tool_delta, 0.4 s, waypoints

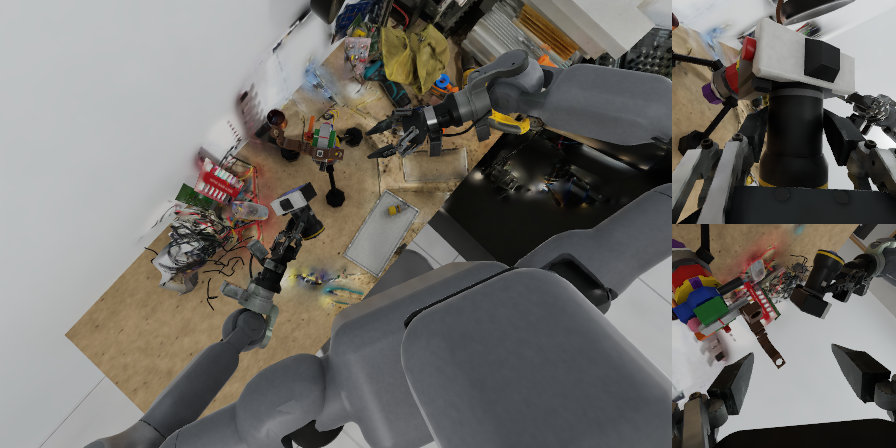R 76 739 263, -88 40 -24, 0 -52 -85, 77. L -82 826 122, 41 7 91, 45 -88 -14, 50. Camera 1094, 0 99 12, 100 0 0

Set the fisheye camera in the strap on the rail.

R514524479473470528499 L541605603451505501459
